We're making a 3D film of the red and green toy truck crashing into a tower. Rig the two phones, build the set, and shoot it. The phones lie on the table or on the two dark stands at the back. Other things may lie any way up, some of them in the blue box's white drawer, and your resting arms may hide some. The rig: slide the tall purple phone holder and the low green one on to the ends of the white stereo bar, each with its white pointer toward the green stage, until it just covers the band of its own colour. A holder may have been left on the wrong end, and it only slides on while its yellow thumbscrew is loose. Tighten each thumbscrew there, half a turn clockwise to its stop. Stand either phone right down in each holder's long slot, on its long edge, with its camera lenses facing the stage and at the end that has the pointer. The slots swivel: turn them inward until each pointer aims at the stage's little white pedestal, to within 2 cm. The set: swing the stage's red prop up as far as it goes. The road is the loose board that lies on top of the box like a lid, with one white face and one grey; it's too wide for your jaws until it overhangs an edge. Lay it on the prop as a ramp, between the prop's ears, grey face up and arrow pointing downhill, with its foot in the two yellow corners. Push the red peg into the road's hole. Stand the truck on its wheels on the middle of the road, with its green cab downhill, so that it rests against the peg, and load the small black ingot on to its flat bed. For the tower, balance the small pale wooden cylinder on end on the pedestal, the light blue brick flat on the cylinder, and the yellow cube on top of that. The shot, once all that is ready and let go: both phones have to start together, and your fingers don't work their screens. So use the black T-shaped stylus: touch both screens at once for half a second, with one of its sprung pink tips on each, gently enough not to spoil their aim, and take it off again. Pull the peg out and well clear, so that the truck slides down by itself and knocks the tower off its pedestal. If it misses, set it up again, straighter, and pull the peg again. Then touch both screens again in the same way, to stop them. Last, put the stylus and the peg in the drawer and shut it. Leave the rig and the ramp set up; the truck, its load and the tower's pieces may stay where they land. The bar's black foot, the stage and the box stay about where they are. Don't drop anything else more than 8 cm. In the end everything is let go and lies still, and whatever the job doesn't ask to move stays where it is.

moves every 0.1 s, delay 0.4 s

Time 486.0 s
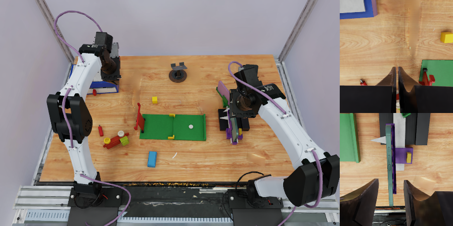C559 R561692364503588547600498497035 L439698413506591541600493501000

L468503546510501502500
L470503546511501502500
L469502546511501503500
L469501547512501503500
L476501536509501503500
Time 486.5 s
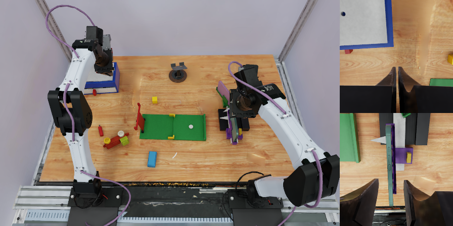C559 R561692364503588547600498497035 L429698429505586551600493502000

L476501535510501503500
L474500537512501504500
L470498545515500504500
L473499541513500504500
L471504537512500504500
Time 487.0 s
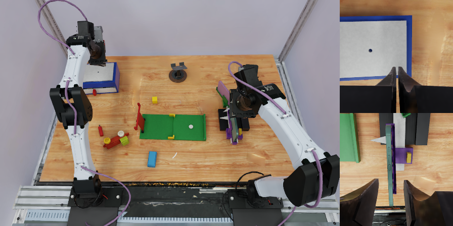C559 R561692364503588547600498497035 L420698441502580559600494504000

L470506532511500504500
L471507529510500504500
L473506528510500504500
L478504524509500504500
L482505518507500504500
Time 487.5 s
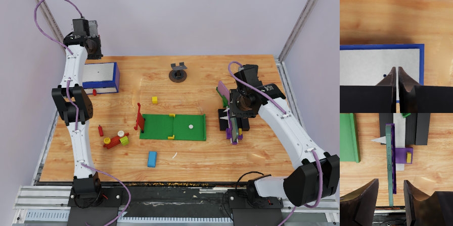C559 R561692364503588547600498497035 L412699452499573568600497505000

L484505514505500503500
L484507512504500503500
L484511510503500503500
L484512509503500503500
L483512509502500503500
